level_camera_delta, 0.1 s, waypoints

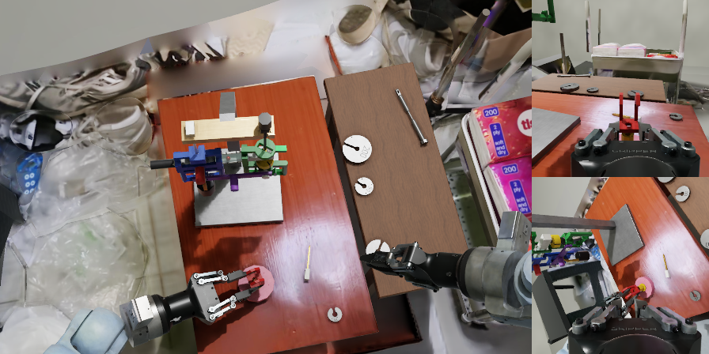R 159 1092 205, -68 70 22, 63 71 -31, 17. L -19 1298 209, 89 26 36, 38 0 -93, 26. Camera 1352, 0 95 30, 100 0 0

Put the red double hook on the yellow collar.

R500501500501500500501 L502506502500500500474
